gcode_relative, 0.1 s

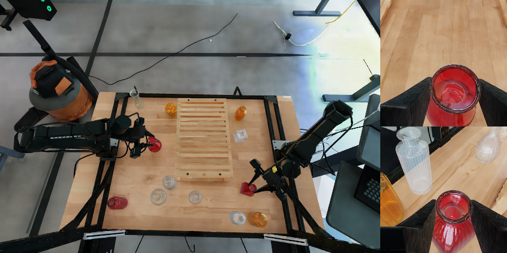R -175 -250 127, -49 70 -51, 82 58 1, 33. L 30 214 130, 2 -77 -63, -100 -3 0, 42. Camera -255 21 927, 42 1 -91, 2 -100 0

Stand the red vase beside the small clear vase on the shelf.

T1 G91 G1 X7.0 Y1.1 Z13.5 A0.0 B-0.2 C-2.0 S15.7
T2 G91 G1 X5.7 Y-5.1 Z15.7 A-0.2 B-0.2 C1.0 S24.2
